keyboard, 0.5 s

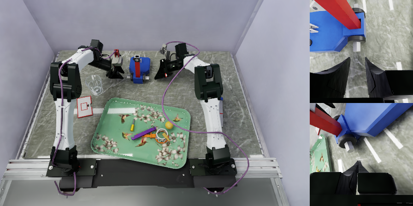R 19 842 698, -88 46 11, 41 63 66, 0. L -170 819 693, 85 52 3, -6 16 -99, 32. Camera 878, 1 85 53, 100 -1 0

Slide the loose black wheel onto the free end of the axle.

R> f1 s1 L> d1 r1 s1
